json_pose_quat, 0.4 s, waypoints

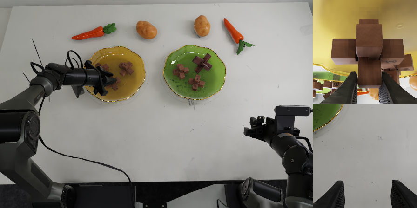R 205 -321 171, 65 -2 -76, -2 -100 0, 42. L 408 162 80, 34 -61 -72, 88 48 0, 18. Camera 0 0 850, 37 -1 -93, -2 -100 0
{"right": {"position": [0.205, -0.321, 0.171], "rotation": [0.004, 0.938, -0.012, 0.346], "gripper": 0.042}, "left": {"position": [0.408, 0.162, 0.080], "rotation": [0.324, 0.472, 0.797, -0.192], "gripper": 0.018}}

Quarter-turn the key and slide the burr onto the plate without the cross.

{"right": {"gripper": 0.043}, "left": {"position": [0.408, 0.162, 0.067], "rotation": [0.324, 0.472, 0.797, -0.193], "gripper": 0.002}}
